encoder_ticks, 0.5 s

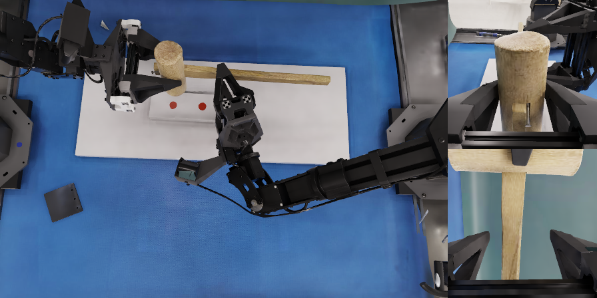R joints 17 27 18 -90 86 45, 80 -15 166, 95 32 -3, 3 3 100, 61. L joints 31 7 58 35 -73 -17, 102 68 165, -5 -100 -1, -100 5 4, 40. Camera -138 -2 666, 20 -3 -98, 1 -100 4
2243,2357,2253,1026,3023,2564,61,2399,2130,2704,2452,1220,1858,40

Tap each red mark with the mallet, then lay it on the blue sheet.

2240,2345,2257,1019,3025,2570,61,2399,2128,2702,2456,1217,1855,0
